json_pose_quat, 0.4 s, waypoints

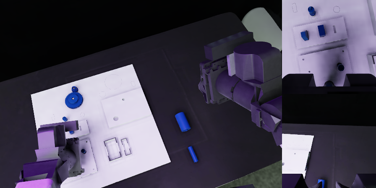R 340 -248 230, 76 1 -65, 0 -100 0, 28. L 326 157 34, 35 -10 -93, -27 -96 0, 13. Camera 157 10 761, 39 -16 -91, -40 -92 -1
{"right": {"position": [0.340, -0.248, 0.230], "rotation": [0.003, -0.908, -0.001, -0.420], "gripper": 0.028}, "left": {"position": [0.326, 0.157, 0.034], "rotation": [0.027, 0.973, -0.134, 0.184], "gripper": 0.013}}

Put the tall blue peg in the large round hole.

{"right": {"rotation": [0.003, -0.907, -0.002, -0.421]}, "left": {"position": [0.325, 0.158, 0.033], "rotation": [0.028, 0.974, -0.134, 0.180], "gripper": 0.026}}
